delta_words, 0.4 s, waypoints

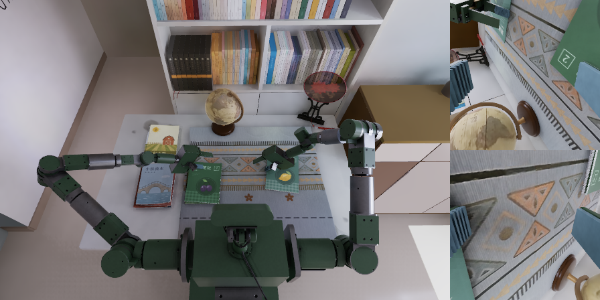R 177 1144 682, -67 74 8, -73 -67 9, 85. L -104 1041 646, 78 56 29, -53 83 -20, 86. Camera 1191, -1 83 56, 100 1 0

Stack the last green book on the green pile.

R right 64 down 1 near 15 ccw 5 open 1 L open 1
